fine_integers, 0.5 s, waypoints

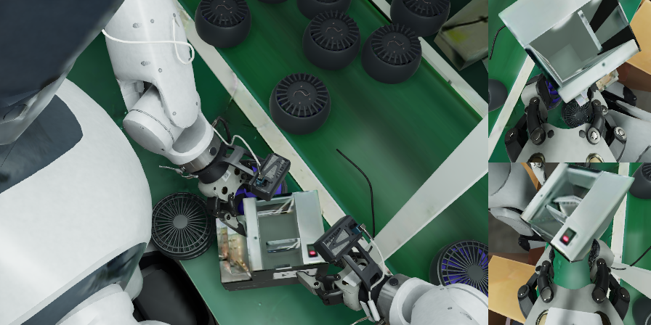R 296 -215 189, -23 76 -60, 97 13 -20, 67. L 263 -85 187, 22 -61 -76, -90 -42 7, 68. Camera 92 -301 1025, 24 33 -92, 81 -58 0
29612,-21546,18875,-15778,-16382,-5535,6706,26310,-8522,18733,22175,-13719,7549,6772

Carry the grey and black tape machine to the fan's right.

29860,-24423,15900,-14747,-16460,-5392,5627,26871,-15569,17042,22125,-12752,8686,5651
